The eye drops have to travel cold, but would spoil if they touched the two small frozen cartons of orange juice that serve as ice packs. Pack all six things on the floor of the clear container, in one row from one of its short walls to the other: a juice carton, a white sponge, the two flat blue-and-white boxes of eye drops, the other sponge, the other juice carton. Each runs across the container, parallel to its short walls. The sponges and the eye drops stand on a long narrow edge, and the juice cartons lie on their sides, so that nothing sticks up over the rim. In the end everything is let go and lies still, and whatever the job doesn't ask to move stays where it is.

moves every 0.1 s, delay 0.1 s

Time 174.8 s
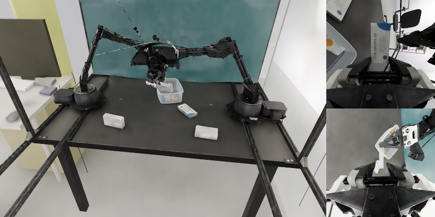C534 R494617491514583555544445571035 L488630503488552415472416453053

L502492496
L501494498
L501496499
L500496500
L500497500
L500497500
L500497500
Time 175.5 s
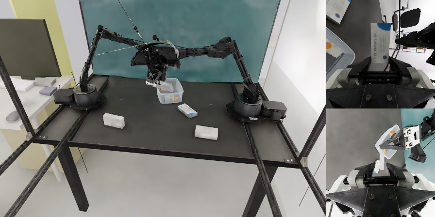C534 R494617491514583555544445571035 L488629502488551415470416454053

hold
hold
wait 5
R505506510499502499500
R510512520497504499500
R511519522497503499500
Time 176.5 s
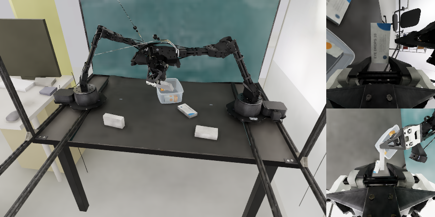C534 R495617491513583554545446572035 L488628502488551415469417454053

R509522521499503499500
R504521512
R501519504500499498500
R500514501
R501511501
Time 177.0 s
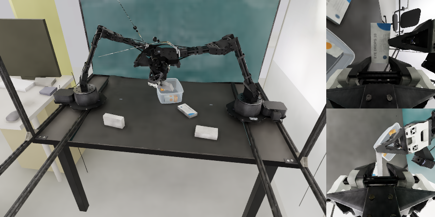C534 R496622497514584552547448571035 L488628502488551415469417454053

R502509500
R503509501500500497500
R503509501500500497500
R503509501500500497500
R502508500
R501507500
